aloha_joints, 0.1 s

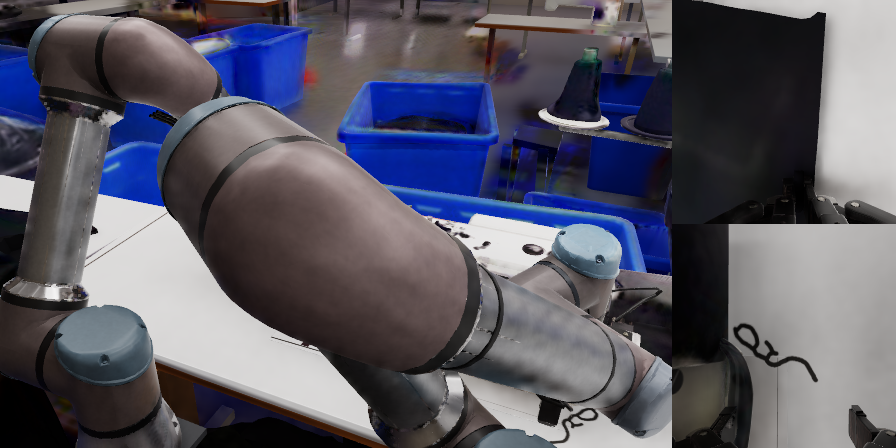R joints 54 -121 155 -135 -83 -125, 301 -291 76, 22 0 -98, -98 0 -22, 88. L joints 91 -61 104 -132 -107 0, 586 340 21, -1 -30 -95, -3 95 -30, 9. Camera -413 -256 713, 81 37 -47, 41 -91 0
[1.591, -1.065, 1.822, -2.306, -1.867, 0.000, 0.11, 0.934, -2.104, 2.711, -2.363, -1.448, -2.182, 1.00]

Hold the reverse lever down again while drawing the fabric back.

[1.590, -1.058, 1.810, -2.301, -1.867, -0.002, 0.00, 0.934, -2.104, 2.711, -2.363, -1.448, -2.182, 1.00]
